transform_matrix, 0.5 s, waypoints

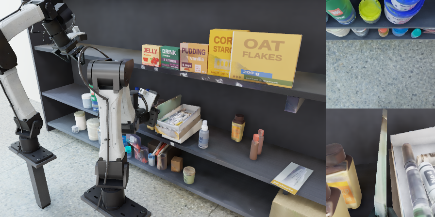R 385 -85 130, 98 6 -17, 4 -99 -12, 6. L 275 273 311, 46 -2 -89, 0 -100 2, 98. Camera -376 -685 565, 74 55 -40, 60 -80 0
right matrix: 0.178 0.040 0.983 0.385 -0.109 -0.992 0.060 -0.085 0.978 -0.118 -0.172 0.130; gripper: 0.006
left matrix: 0.888 -0.004 0.460 0.275 0.007 -1.000 -0.023 0.273 0.460 0.023 -0.887 0.311; gripper: 0.098

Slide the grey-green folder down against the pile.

right matrix: 0.171 0.074 0.982 0.386 -0.128 -0.987 0.097 -0.084 0.977 -0.142 -0.159 0.122; gripper: 0.000
